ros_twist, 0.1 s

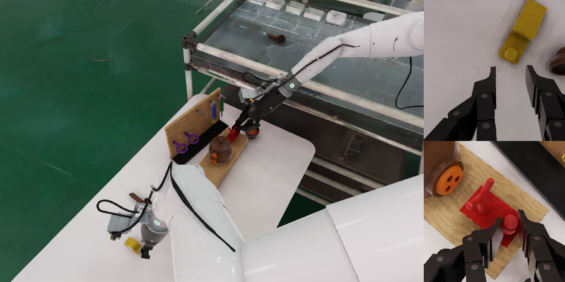R 523 -100 99, 41 49 -77, 75 -66 -2, 14. L 456 424 81, 27 21 -94, 60 -80 -1, 26. Camera 135 486 928, 40 -46 -79, -75 -66 0

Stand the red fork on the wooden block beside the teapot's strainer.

right_twist: {linear: {x: 0.000, y: 0.000, z: 0.000}, angular: {x: 0.00, y: 0.00, z: 0.00}}
right_gripper: {position: 0.008}
left_twist: {linear: {x: 0.000, y: 0.000, z: 0.000}, angular: {x: 0.00, y: 0.00, z: 0.00}}
left_gripper: {position: 0.026}
